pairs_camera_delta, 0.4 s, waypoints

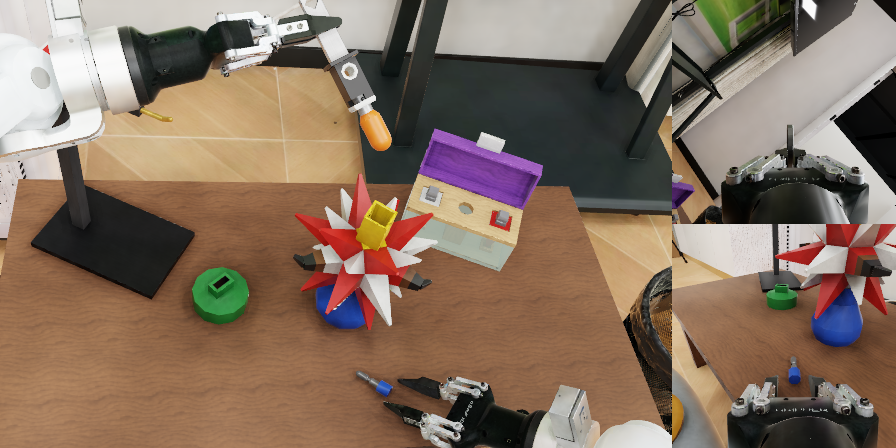R 79 217 918, -81 -16 56, 52 -62 58, 36. L -5 -190 675, 94 -27 20, 22 2 -98, 7. Camera 1130, 16 -60 -79

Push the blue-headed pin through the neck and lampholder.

R: position x=-13 y=-2 z=+9 rotation rx=-0.1 ry=+0.0 rz=+0.0 grip=-1 | L: position x=+0 y=+0 z=+0 rotation rx=+0.0 ry=+0.1 rz=+0.1 grip=-7
